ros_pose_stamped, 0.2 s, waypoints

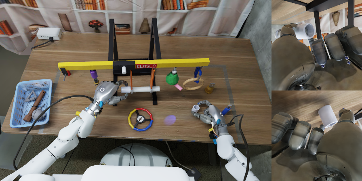R 453 -323 32, 44 56 -70, -78 63 0, 51, tips -60 -130 238, -58 -190 236, -27 -142 137, -6 -144 132, 16 -145 128. L 496 55 149, 42 -61 -67, 87 6 49, 31, tips -49 149 227, -48 191 228, -21 153 128, -1 156 123, 20 157 118. Camera 0 -1 1015, 50 1 -87, 2 -100 0
right_pose: {position: {x: 0.4531, y: -0.3228, z: 0.0323}, orientation: {x: -0.399, y: 0.833, z: 0.168, w: 0.346}}
right_gripper: {position: 0.0506}
right_thumb: {thumb_x: -0.0603, thumb_y: -0.1302, thumb_z: 0.2377}
right_index: {index_x: -0.0582, index_y: -0.1898, index_z: 0.2363}
right_middle: {middle_x: -0.0267, middle_y: -0.1421, middle_z: 0.1367}
right_ring: {ring_x: -0.0058, ring_y: -0.1436, ring_z: 0.1321}
right_little: {little_x: 0.0160, little_y: -0.1450, little_z: 0.1284}
left_pose: {position: {x: 0.4962, y: 0.0550, z: 0.1485}, orientation: {x: 0.684, y: 0.608, z: -0.049, w: 0.400}}
left_gripper: {position: 0.0312}
left_thumb: {thumb_x: -0.0492, thumb_y: 0.1488, thumb_z: 0.2266}
left_index: {index_x: -0.0485, index_y: 0.1905, index_z: 0.2275}
left_middle: {middle_x: -0.0213, middle_y: 0.1529, middle_z: 0.1276}
left_ring: {ring_x: -0.0007, ring_y: 0.1562, ring_z: 0.1233}
left_little: {little_x: 0.0202, little_y: 0.1572, little_z: 0.1182}

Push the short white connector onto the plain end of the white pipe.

right_pose: {position: {x: 0.4551, y: -0.3207, z: 0.0283}, orientation: {x: -0.398, y: 0.832, z: 0.168, w: 0.349}}
right_gripper: {position: 0.0539}
right_thumb: {thumb_x: -0.0602, thumb_y: -0.1303, thumb_z: 0.2377}
right_index: {index_x: -0.0581, index_y: -0.1897, index_z: 0.2363}
left_pose: {position: {x: 0.4963, y: 0.0549, z: 0.1485}, orientation: {x: 0.685, y: 0.607, z: -0.049, w: 0.399}}
left_gripper: {position: 0.0130}
left_thumb: {thumb_x: -0.0493, thumb_y: 0.1484, thumb_z: 0.2267}
left_index: {index_x: -0.0483, index_y: 0.1903, index_z: 0.2275}
left_middle: {middle_x: -0.0213, middle_y: 0.1530, middle_z: 0.1275}
left_little: {little_x: 0.0201, little_y: 0.1573, little_z: 0.1182}
